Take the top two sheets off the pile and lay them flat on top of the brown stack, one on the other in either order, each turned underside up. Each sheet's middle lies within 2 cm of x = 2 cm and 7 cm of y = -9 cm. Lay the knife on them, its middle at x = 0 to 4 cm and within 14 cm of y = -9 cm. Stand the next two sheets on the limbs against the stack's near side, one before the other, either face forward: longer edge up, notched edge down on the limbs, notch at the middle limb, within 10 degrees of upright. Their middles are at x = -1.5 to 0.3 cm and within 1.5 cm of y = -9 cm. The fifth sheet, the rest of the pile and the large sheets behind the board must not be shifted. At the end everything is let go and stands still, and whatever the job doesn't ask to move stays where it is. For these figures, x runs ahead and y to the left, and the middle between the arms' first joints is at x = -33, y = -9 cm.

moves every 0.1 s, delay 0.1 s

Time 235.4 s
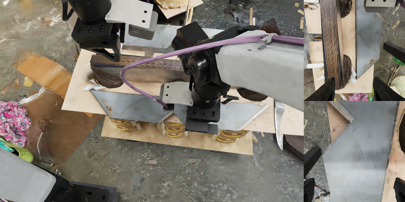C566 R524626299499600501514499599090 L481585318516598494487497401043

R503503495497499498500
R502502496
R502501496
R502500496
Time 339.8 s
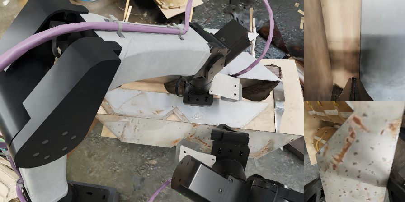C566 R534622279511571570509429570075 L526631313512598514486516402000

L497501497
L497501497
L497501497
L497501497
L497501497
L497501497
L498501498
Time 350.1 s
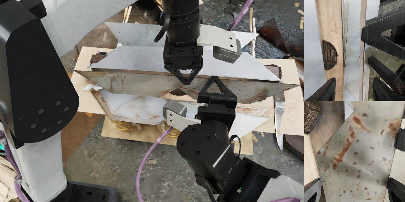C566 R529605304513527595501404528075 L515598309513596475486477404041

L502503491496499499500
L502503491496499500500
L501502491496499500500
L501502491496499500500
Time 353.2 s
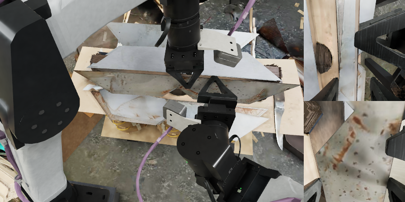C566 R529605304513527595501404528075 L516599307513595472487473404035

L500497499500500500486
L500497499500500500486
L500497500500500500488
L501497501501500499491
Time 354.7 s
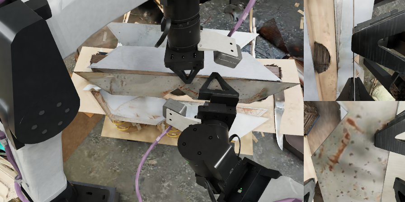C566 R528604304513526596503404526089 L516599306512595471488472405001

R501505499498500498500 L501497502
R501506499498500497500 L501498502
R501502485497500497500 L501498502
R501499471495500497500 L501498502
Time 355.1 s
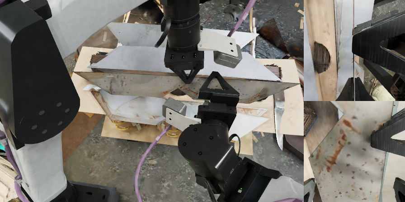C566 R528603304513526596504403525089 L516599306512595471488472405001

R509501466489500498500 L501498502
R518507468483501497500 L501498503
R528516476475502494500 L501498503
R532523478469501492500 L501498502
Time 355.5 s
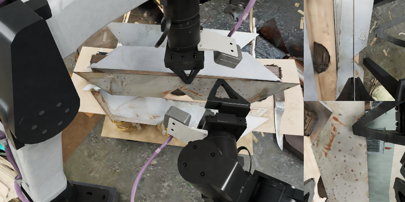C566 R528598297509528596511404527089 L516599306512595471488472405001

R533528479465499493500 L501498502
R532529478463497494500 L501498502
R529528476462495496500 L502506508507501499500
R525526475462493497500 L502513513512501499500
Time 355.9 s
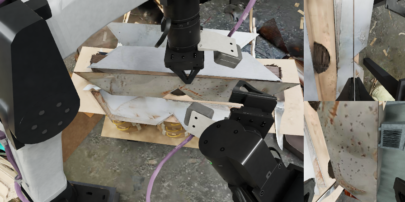C566 R539599294513552585514415550089 L516599306513595471488472405001

R522524473461491498500 L502521517517501500500
R520523472461490500500 L503524522519500500500
R518522471462490501500 L505523525517500499500
R515520470463489503500 L506519527514500499500
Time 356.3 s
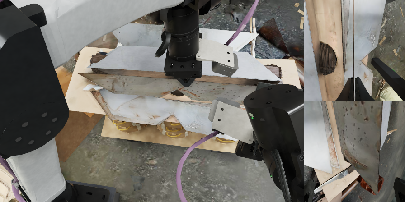C566 R550602291513573567519432571089 L516606308512597481486483403001

R505519473470488502500 L505512522510500499500
R503516474472488503500 L503510518507499500500
R502513475475489504500 L500512514504499501500
R505510478476492504500 L499513512503500501500
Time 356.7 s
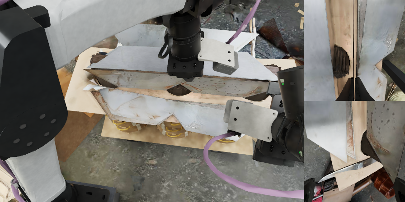C566 R555605288511586550518449584089 L517608312514598489486491401001

R503509480479492503500 L499514510
R500509479481492504500 L498514508
R500508479482493504500 L497513507
R501506480483494504500 L496513506
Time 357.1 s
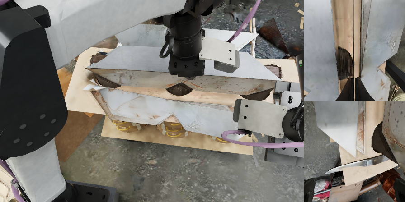C566 R559606286508593535517464592089 L518608314515598491486493401001

R500505481483494504500 L496513506500500503500
R500506481483494504500 L496513506500500503500
R497505482485494504500 L496513506500500503500
R495505483488495504500 L496513506500500503500
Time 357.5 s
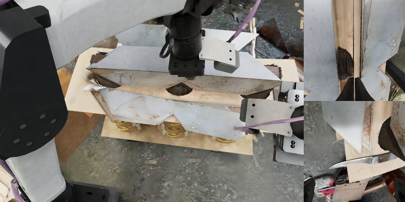C566 R561607285507596529517471594089 L518608314515598491486493401001

R493504484490495504500 L496513506500500503500
R493504484490496503500 L496512506
R493503485491496503500 L497508504
R493503485491497503500 L499503502
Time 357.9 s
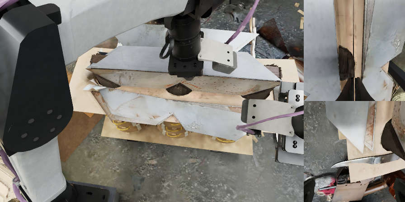C566 R562607284506596526516474595089 L518611315513599491486492401001

R493503486491497503500
R493503486491497503500
R494503486491497503500
R494503486491497503500
R493503486491496503500
R493503486491497503500
R493503486491497503500
R494503486491497503500
R494503486491497503500
R493504486491497503500 L500504500
R493504486491497503500 L500507500
R494503486491497503500 L500508500
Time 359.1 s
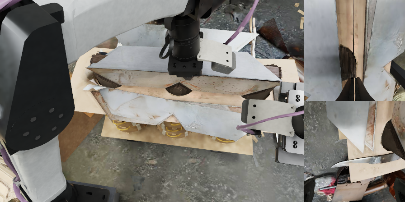C566 R562607284506596526516474595089 L517611315513599491486493401001

R494504486491497503500 L499509500500499500500
R493504486491497503500 L499509501
R493504486491497503500 L499508501
R493504486491497503500 L500508501
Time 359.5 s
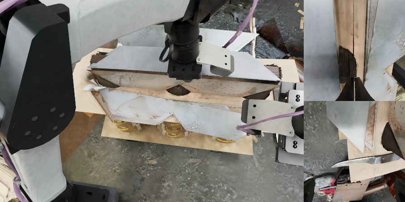C566 R562607284506596526516474595089 L517614315513599491486493401001

R494504486491497503500 L500508502
R494504486491497503500 L499506501
R494503487492497503500 L499504501
R494502488493497503500 L499502500
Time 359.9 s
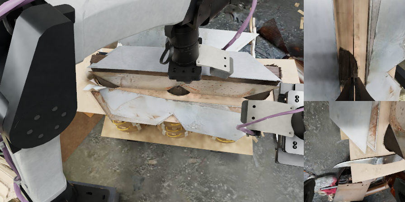C566 R562607283505597524516476596089 L518616315513599491486493401001

R495502489494497502500
R495502489494497502500 L498501500
R495502489494497502500 L498501500
R495502489494497502500 L498501500
R496502489494497502500 L498501500
R496502489494497502500 L498501500
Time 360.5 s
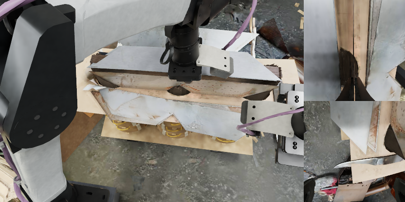C566 R561607283505597523516476596089 L518616316513599492486494401001

R496501490494498502500 L498501500
R496501492495498502500
R497501493496499502500
R497502493496499501500
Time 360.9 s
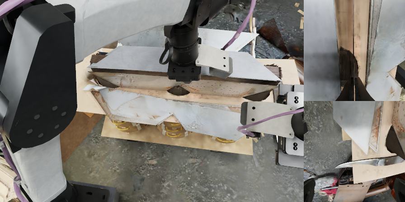C566 R561607283504597522515477596089 L517617316513599491486493401001

R497502493496499501500
R497502492496499501500
R498502492495499501500
R498502492495499501500
R498502492496499501500
R498502493496499501500
R498502493496499501500
R498502493496499501500
R497502492496499501500 L500500499500500500508
R497502492496499501500 L500500499500500500508
R498501493496499501500 L500500500500500500507
R498501494496499501500 L500500500
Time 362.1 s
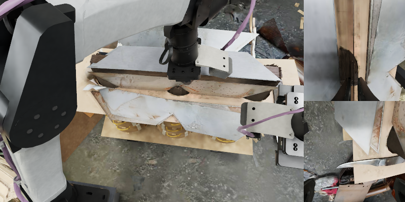C566 R561607282504598522515478596089 L517617316513599491486493401007

R498501495497499501500
R498501495497499501500
R498501495497499501500 L501497500
R498501496497499501500 L501494501
R498501496497499501500 L501489501
R498501496 L501484503
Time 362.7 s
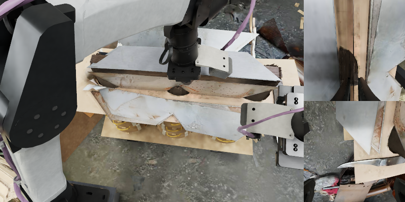C566 R561607282504598521515479597089 L517616316513599491486493401008

R498500496 L501481503
R498500496 L500481501
R498500496 L499483499
R498501496 L499485499
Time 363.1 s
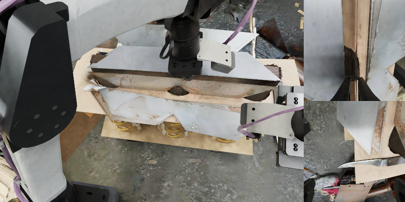C566 R561607282504598520515479597089 L518613317513599492486494401008

R499501496 L499485499
R499501497 L500484499
R499501497 L500485499
R498501497 L500485500
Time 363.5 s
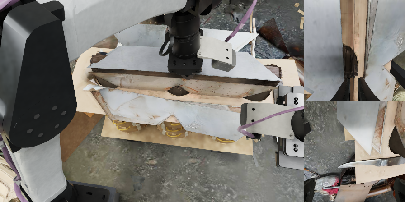C566 R561607281504598520514480597089 L517610316512599491486492401008

R498501497 L500487500
R498501497 L500489500
R499501497 L501490500
R499501497 L501491501
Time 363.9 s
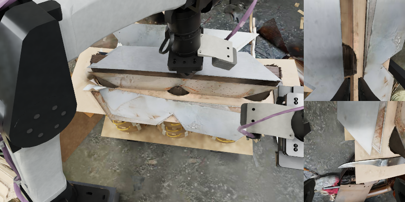C566 R561607281504598520514480597089 L517609316512599490486492401008

R499501497 L501491501
R499500497 L501491501
R499500497 L501491501
R499500498 L501491501
R499500498 L501491501
L501491501
L501493500
L500495500
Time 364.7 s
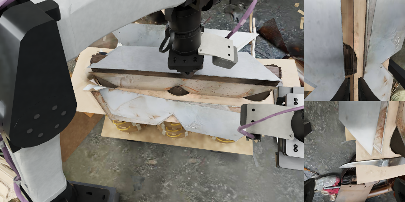C566 R561607281504598519514480597089 L517608316512599491486492401008

L500495500
L501495500
L501495500
L501496501
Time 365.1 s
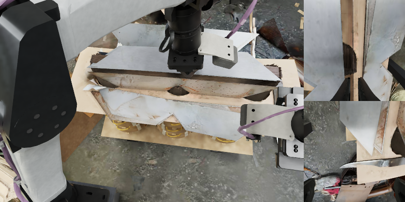C566 R560607281503598519514481597089 L517608316512599490486492401008

L501496500
L501496500
L501496500
L501496500
L501496500
L501496500
L506495511508499497500
L510494521516498494500
L508494519522498493500
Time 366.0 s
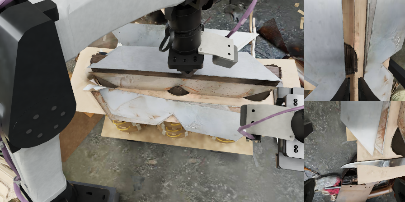C566 R560607281503598518514481597089 L517607316512599491486493401008

L503496512525498493500
L498497504526498494500
L499497500528498494500
L499496501529498493500
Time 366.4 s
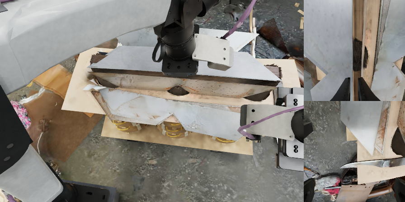C566 R560607281503598518514481597089 L515606317517598514488516402008

L499495502530498493500
L501497502527498492500
L503499500525500491500
L505509501519500492495
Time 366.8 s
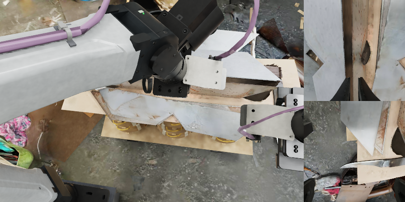C566 R560607281503598518514481597089 L512605312522591536487539409008

L505517501514501493495
L502524505508500497500
L500525505504499499500
L499523505502499500500
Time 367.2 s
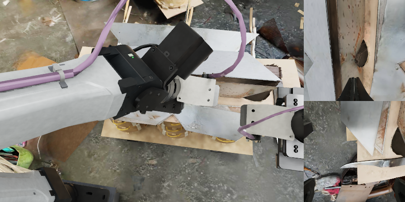C566 R560607281503598518514481597089 L510611310525586544487548413000

L499522504501499501500
L499520503
L499515503
L501512508
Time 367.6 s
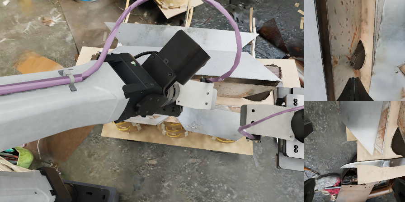C566 R560607281503598518514481597089 L510614310524586544487548413000

L501512512
L501513512
L503511512
L505507513
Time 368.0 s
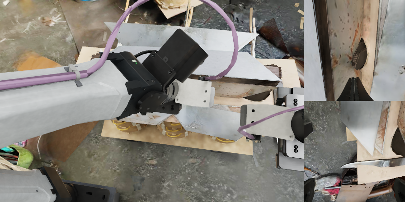C566 R560607281503598518514481597089 L509616312523587544488548413000

L506505514
L507504513
L508504513
L508504513
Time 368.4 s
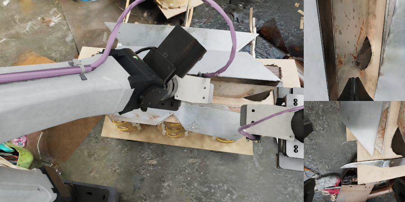C566 R560607281503598518514481597089 L509617314522587545488548413000

L507504511
L507504509
L507505506
L507505505
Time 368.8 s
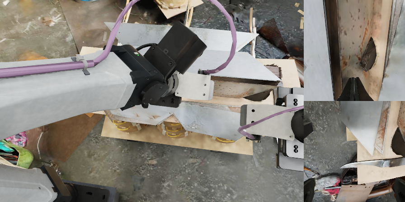C566 R560607281503598518514481597089 L509617316522587545488548413000

L506505505
L506505505
L506505505
L506505505
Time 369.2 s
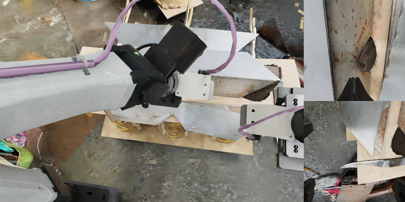C566 R560607281503598518514481597089 L509617316522587545488548413000

L506505505
L505504505
L503502503
L502500502
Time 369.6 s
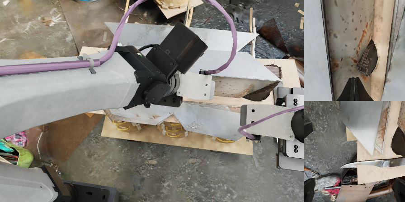C566 R560607281503598518514481597089 L510618317522586545487549413000

L502499501
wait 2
L494503499
L488507497
L482513495
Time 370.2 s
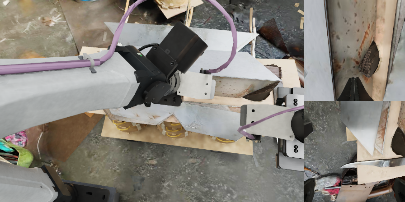C566 R560607281503598518514481597089 L510618317523586546488549414000

L479517492
L485516494
L492513498
L497507500502501498500
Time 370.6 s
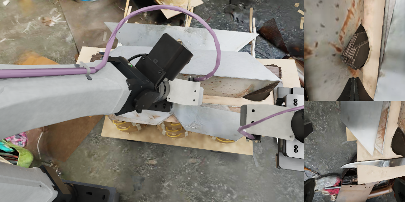C566 R560607281503598518514481597089 L504624316521587544487548413000

L498506503
L498508505
L497509503
L497509503
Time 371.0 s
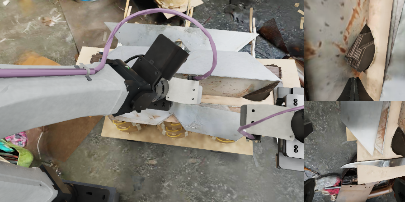C566 R560607281503598518514481597089 L505625317524585546488550414000

L498506504
L499504506
L500503508
L502501510
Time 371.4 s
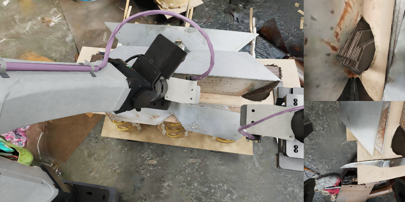C566 R560607281503598518514481597089 L504627319523586545487548413000

L501500508
L501500505
L500499503
L500499502
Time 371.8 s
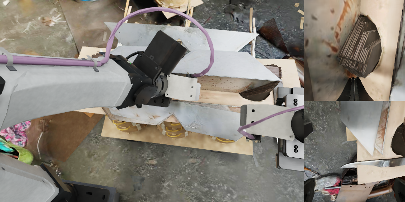C566 R560607281503598518514481597089 L504627320523586545487548413000

L501499503
L500499502
L500499502
L500499502
L500499502
L500499502
L500499502
L500499502
L500499502
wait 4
L500498496
L499496491
L497488485
L494482481
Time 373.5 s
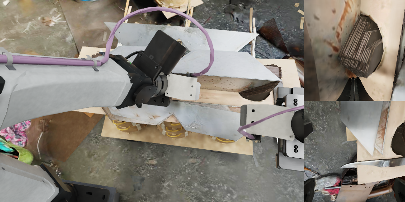C566 R560607281503598518514481597089 L504627321523586545487549414000

L489473478
L484472475497499502500
R487503505498501501500 L475488465489501507506
R474506510496502501500 L470503457481503512506
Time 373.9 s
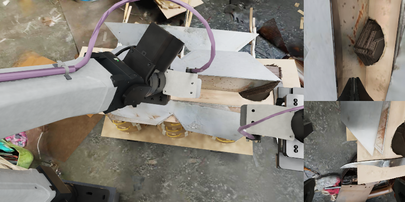C566 R560607281503598518514481597089 L504618319527583549489553416000

R475505510497503501500 L474510462482503511505
R474505512498506500500 L475501464480504510507
R471504514498508500500 L474488466480504508507
R470505515497507500500 L475480470481503506505
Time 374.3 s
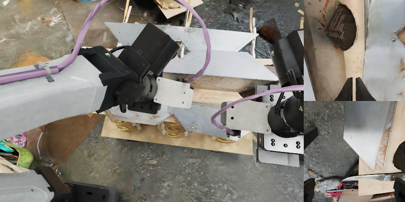C566 R551610283502599512513488598089 L497617310519592535483538409005

R469506516497508501494 L477472474482503504510
R470506515498509501494 L477469474482503503510
R467506516498508501500 L477464476481503502506
R464508516497508501500 L476463478479503502510
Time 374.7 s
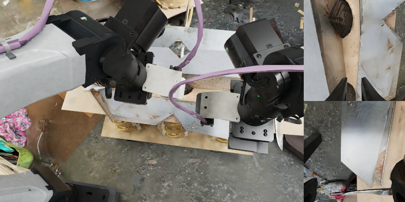C566 R541612287502600507516493598084 L492607309518595525482528406016

R462509517496508501500 L474465478476503503510
R468508514497507501500 L477477476477503504505
R472515512497506502500 L477482479474503505509
R477520510498506502500 L478482482472502505509
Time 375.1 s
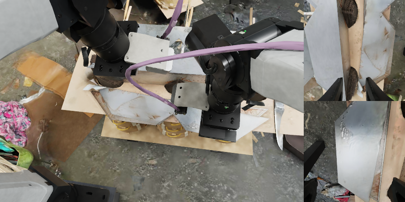C566 R530615293503600503520497598084 L487593312518597514484517403027

R483518508498504502500 L482485484476502504505
R488516506499503502500 L488488487482501502508
R492512506 L492493485485502502508
R493511505 L495492492488500501505
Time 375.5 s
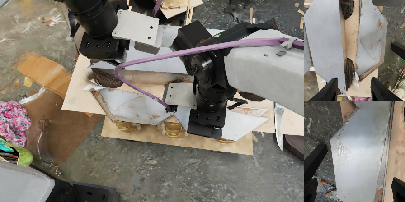C566 R526621294503600500523499597084 L483588316516599502484504401039

R495512502 L495494496491499500500
R496512500 L496496494491499500500
R497511498 L497497491491500500500
R498512496 L498498490491500500500
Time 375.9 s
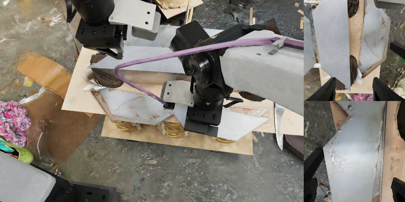C566 R525623297501600502524498597084 L482585320516599501486503401041

R499513495 L499500487491501500500
R500515495 L499501484492501500500
R500516495 L499502483492501500500
R500515495 L499502483492501500500
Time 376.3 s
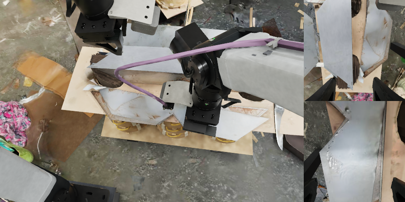C566 R524625297501600502524497597084 L482585322516599501487503401041

R500512495 L499502483492501500500
R500509495 L499502483492501500500
R500507494 L499502483492501500500
R501507493 L499502483492501500500
